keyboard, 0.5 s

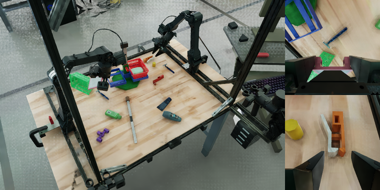R 94 999 1321, -61 70 -38, -53 -1 85, 35. L -224 874 900, -24 93 26, -7 26 -96, 66. Camera 1036, 0 74 67, 100 0 0

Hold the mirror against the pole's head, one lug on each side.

L> d10 r29 s17 i5 e19 j1 x41
